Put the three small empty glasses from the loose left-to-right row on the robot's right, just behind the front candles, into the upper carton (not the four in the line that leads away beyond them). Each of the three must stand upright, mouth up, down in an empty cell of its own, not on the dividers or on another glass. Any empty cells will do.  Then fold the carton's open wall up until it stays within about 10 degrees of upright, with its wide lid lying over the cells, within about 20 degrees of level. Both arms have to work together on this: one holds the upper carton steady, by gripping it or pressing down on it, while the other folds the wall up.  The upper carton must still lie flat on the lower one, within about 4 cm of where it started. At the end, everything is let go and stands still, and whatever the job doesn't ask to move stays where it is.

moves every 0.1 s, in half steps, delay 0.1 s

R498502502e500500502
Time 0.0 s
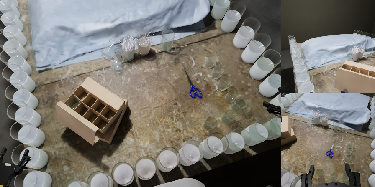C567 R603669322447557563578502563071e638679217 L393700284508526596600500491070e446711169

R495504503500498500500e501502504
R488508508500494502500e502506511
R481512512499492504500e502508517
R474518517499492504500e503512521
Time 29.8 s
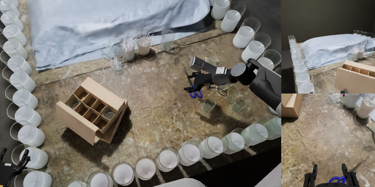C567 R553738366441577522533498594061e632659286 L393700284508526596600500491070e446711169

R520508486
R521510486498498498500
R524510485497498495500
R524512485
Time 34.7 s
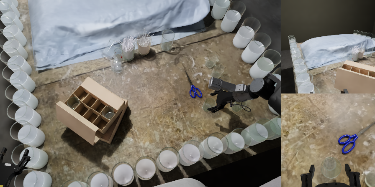C567 R581752349455588514529500596070e640658273 L393700284508526596600500491070e446711169

R498512502
R498510500
R500508500
R498508502
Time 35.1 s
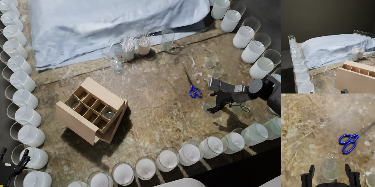C567 R581754349455588514529500596070e639659274 L393700284508526596600500491070e446711169

R498506502
R498506500
R500506502
R498506502
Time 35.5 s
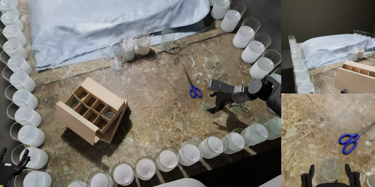C567 R581755349455588514529500596070e639659274 L393700284508526596600500491070e446711169

R498506502
R498506500
R498506500
R498506502
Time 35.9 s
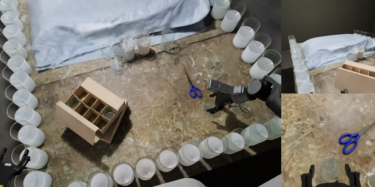C567 R581757349455588514529500596070e639659275 L393700284508526596600500491070e446711169

R498506502
R500504502
R500504500
R498504502
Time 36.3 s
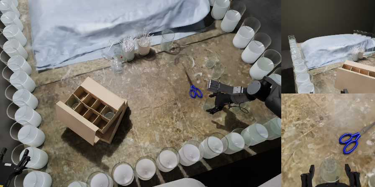C567 R581758349455588514529500596070e638659276 L393700284508526596600500491070e446711169

hold
hold
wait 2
R500500500500500498492
R500500500500500498492
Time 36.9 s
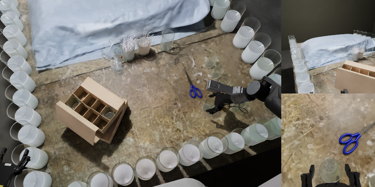C567 R581758349455588514530500596069e638659276 L393700284508526596600500491070e446711169

R498498500500500500484
R500498500500500500484
R500498500500500500484
R500498500500500500484
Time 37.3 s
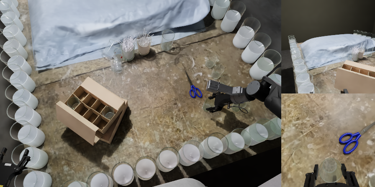C567 R580758349455588514530500596050e638659276 L393700284508526596600500491070e446711169

R500500500500500500484
R500500500500500500492
R500500500500500500492
R500488500500500500492
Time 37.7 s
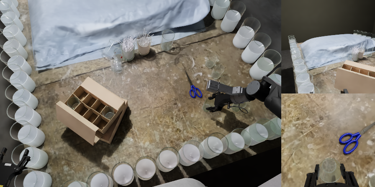C567 R580758349455588514530500596048e638659276 L393700284508526596600500491070e446711169

R500476500
R499468504
R499468504
R499468504
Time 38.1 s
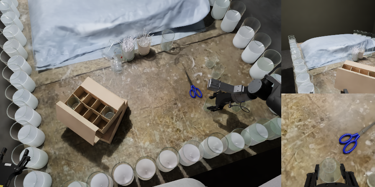C567 R581754349455589513530501596048e639659274 L393700284508526596600500491070e446711169

R499470504
R499482504
R499492504
hold
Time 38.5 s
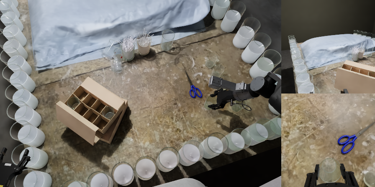C567 R580750349455588513530501596048e640658273 L393700284508526596600500491070e446711169

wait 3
R492498507e499500504
R472490525503502503490e492500517
R440482548507506506490e482500535
R411470568510508508490e470500553
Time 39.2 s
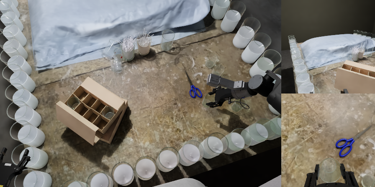C567 R577748353454588516531499595048e638658276 L393700284508526596600500491070e446711169

R382460580512510511490e459500567
R359452583511510513490e444500578
R337446578510510512490e430498585
R323442567508512512490e417496586
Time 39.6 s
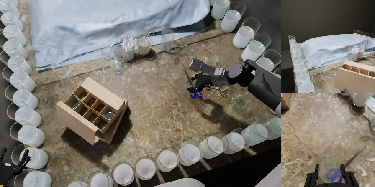C567 R552740369450582527541495591048e629658289 L393700284508526596600500491070e446711169

R309440548504510511490e403494585
R302444524500506508490e392492578
R299446500499504504490e382490570
R301452472496502501490e374488558
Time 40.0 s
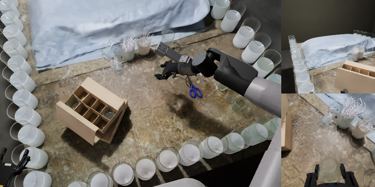C567 R515729378447578533549497587048e610657305 L393700284508526596600500491070e446711169

R309458445494500499490e373486546
R324466424493496494490e372486533
R341470405492492490490e376486522
R359476397492492488490e383486511
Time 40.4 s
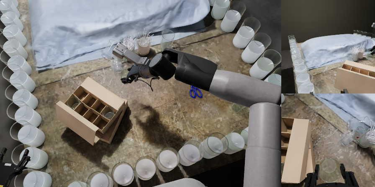C567 R480721366450582529550500586048e585654313 L393700284508526596600500491070e446711169

R380480393494490490490e395488501
R403484401494488489490e411490495
R426488416496488489490e426492492
R445490434497492493490e446494492
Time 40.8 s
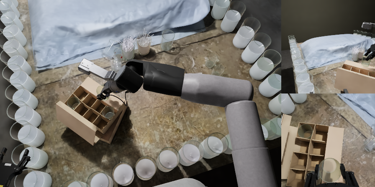C567 R458718346456587522544500590048e566652314 L393700284508526596600500491070e446711169

R470496461e471496493
R489498485e490498498
hold
hold
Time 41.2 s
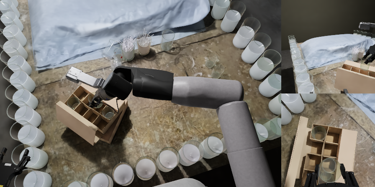C567 R452717339457588520542500591048e560652313 L393700284508526596600500491070e446711169

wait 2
R500512500
R502524500
R504534499
R504530499e498498500
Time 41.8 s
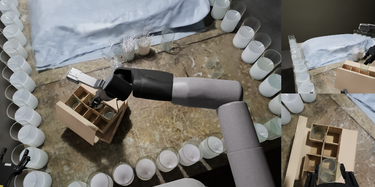C567 R452719339457588520542500591048e560652313 L393700284508526596600500491070e446711169

R502528498e496494499
R502524500
R500524498
R500526498
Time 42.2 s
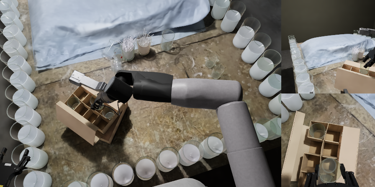C567 R453724339457588520543500590048e560653313 L393700284508526596600500491070e446711169

R500524498
R498520498
R498516498
R500516498
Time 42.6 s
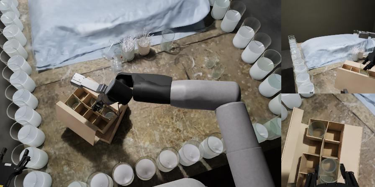C567 R453728339457588520542500591048e559654313 L393700284508526596600500491070e446711169

R500516500
R500516500
R500514498
R500512498e496496499
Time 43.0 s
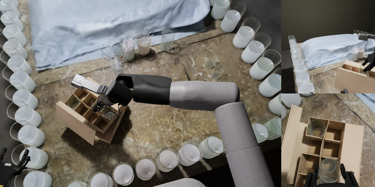C567 R453731339457588520542500591048e559655313 L393700284508526596600500491070e446711169

R500512498e496496499
R500508500
R498508500
R498508500
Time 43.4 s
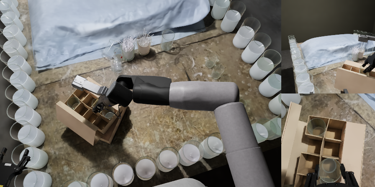C567 R453732339457588520542500591048e559655313 L393700284508526596600500491070e446711169

R500510498
R500510500
R500510500
R500508500
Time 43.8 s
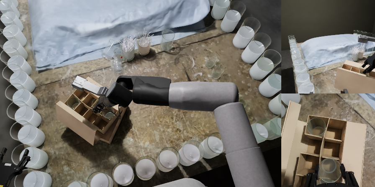C567 R453734339457588520542500591048e558656313 L393700284508526596600500491070e446711169

R500508498
R500508498
R500510498
R500510500
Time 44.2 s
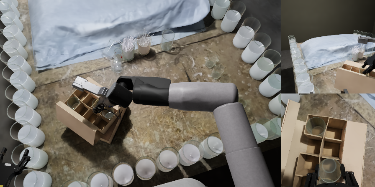C567 R453735339457588520542500591048e558656313 L393700284508526596600500491070e446711169

R500510498
R498506498
R498504498
hold
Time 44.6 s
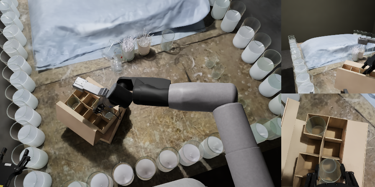C567 R453736339457588520542500591048e558657313 L393700284508526596600500491070e446711169

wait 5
R502500502500498500524
R500498500500498500524
R502496500500500500517
R500492500
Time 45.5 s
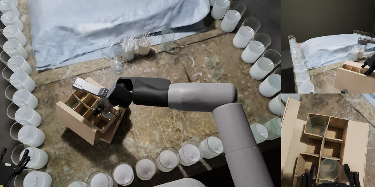C567 R453736339457588520542500591068e558657313 L393700284508526596600500491070e446711169

R500482500
R500472500
R500466500
R500472500
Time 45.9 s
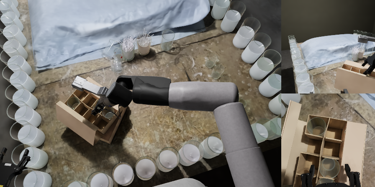C567 R453733339457588520542500591069e558655313 L393700284508526596600500491070e446711169

R498484502
R500494500
hold
hold
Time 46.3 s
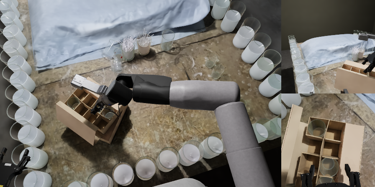C567 R453730339457588520542500591069e559654313 L393700284508526596600500491070e446711169

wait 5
R503500507e502500500
R515500524500504502500e516502503
R534502551501508506500e536506506
R553506573500512510500e557512509
R577512589499514512500e574516508
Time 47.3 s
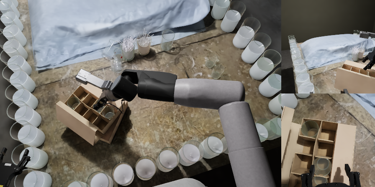C567 R457729345455587521544502590069e564655314 L393700284508526596600500491070e446711169

R598516602501516515500e589518504
R623520609501518513500e603520498
R650526609503518513500e613520488
R670526603503518513500e622520478
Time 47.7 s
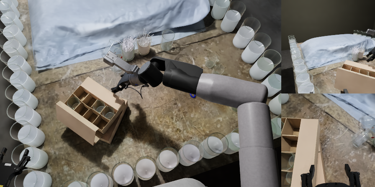C567 R477731366448581527553506585069e582658314 L393700284508526596600500491070e446711169

R693532590504516509500e627518465
R709534573507516508500e628516451
R725538550505514503500e626514438
R733540523504510499500e621510425
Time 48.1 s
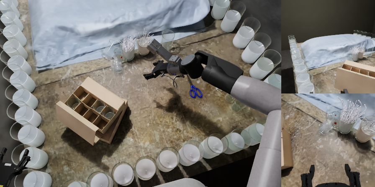C567 R515736383445575536560506580069e607661306 L393700284508526596600500491070e446711169

R735540501503508497500e611504414
R731538476501506494500e601498406
R726536452500504492500e590492399
R712536430498502489500e578488397
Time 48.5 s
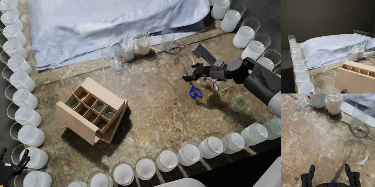C567 R561742382447575539562503579069e629661289 L393700284508526596600500491070e446711169

R695532414496502489500e564486397
R675528406492500488500e550484403
R652522405492500488500e538482412
R626518411492500488500e527482424
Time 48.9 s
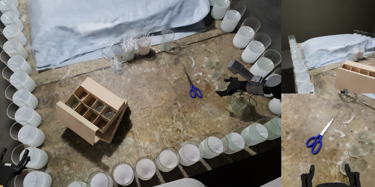C567 R598748365453580536561500579069e641659270 L393700284508526596600500491070e446711169

R600514420492498490500e520486437
R570506442495500495500e512490454
R540502468e506494473
R516502485e502496490
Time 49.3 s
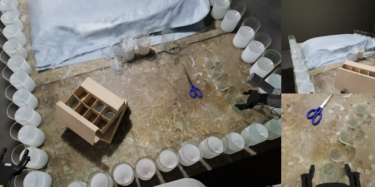C567 R616750351457584533561500579069e645656258 L393700284508526596600500491070e446711169

R504504493
R501502496
hold
hold
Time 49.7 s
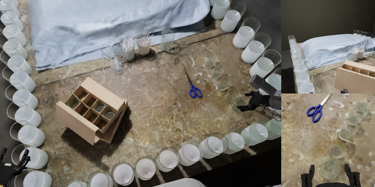C567 R617750349457584533561500579069e645656257 L393700284508526596600500491070e446711169

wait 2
R500508500
R500514500
R500516500
R500514500
R500514500
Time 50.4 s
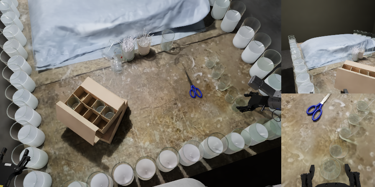C567 R617752349457584533560500580069e645656258 L393700284508526596600500491070e446711169

R500512500
R500512500
R500510500
R500510500
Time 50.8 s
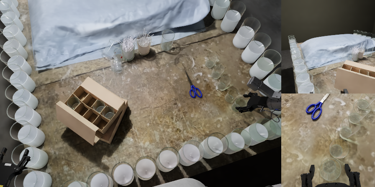C567 R617754350457584532560500580069e645656259 L393700284508526596600500491070e446711169

R500508500
R500508500
R502508500
R500508500
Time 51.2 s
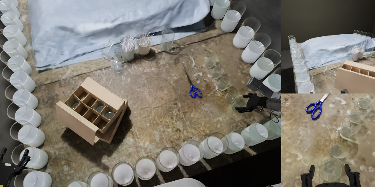C567 R617755350457584532560500580069e645656260 L393700284508526596600500491070e446711169

R500508500
R500508500
R500508500
R500508500
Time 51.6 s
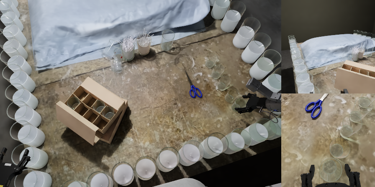C567 R617756350457584532560500580069e644656260 L393700284508526596600500491070e446711169

R500508502
R502508502
R500506500
hold
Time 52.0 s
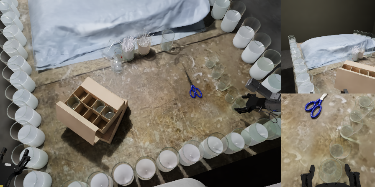C567 R617758350457584532560500580069e644657261 L393700284508526596600500491070e446711169

hold
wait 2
R500502500498498500492
R500500500498498500492
R502500502500500498484
